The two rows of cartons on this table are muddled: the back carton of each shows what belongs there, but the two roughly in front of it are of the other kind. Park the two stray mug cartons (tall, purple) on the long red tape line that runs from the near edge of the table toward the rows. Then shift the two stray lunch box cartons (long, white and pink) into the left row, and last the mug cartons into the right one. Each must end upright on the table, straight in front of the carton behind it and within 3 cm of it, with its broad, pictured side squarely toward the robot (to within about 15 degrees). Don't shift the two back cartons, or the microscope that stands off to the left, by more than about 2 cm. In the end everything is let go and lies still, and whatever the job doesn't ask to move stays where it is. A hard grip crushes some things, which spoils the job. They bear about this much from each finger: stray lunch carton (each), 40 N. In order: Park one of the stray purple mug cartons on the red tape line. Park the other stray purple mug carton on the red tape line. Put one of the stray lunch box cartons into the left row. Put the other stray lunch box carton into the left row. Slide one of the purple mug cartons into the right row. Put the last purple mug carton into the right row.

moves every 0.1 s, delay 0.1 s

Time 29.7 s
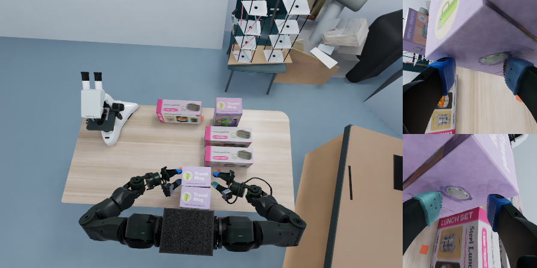C571 R515758290414529543505422563050e581708238 L481757295580541544496577436051e406715242

R503503500 L498503500
R501502500 L498501500
hold
hold
hold
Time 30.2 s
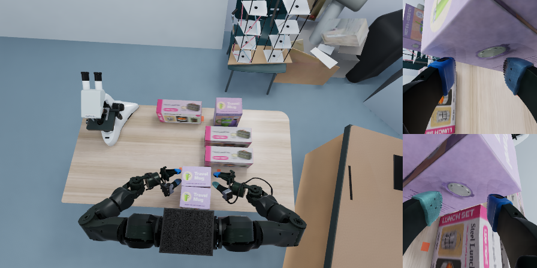C571 R516759290415530543505422563050e582707238 L480758295579542545495577436051e406715242

hold
R508502503499501499500 L496503504500499500500
R515503505498502498500 L492505507500498501500
R529505511498504496500 L488509514500495503500
R539506515497505496500 L487510519501494504500
R552509520496507494500 L486513525501493505500
R559510523496508493500 L487516529502492506500
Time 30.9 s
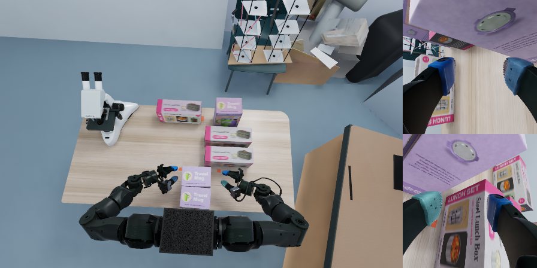C571 R528763293419537546504426567050e582706238 L475763301574546549496576435051e406717243

R563510526496508492500 L489517531502492506500
R563510526496508492500 L490518530501492506500
R563509527496508492500 L490518530502492506500
R561509526496508492500 L491518529502492506500
R554507524497508493500 L493515525501493505500
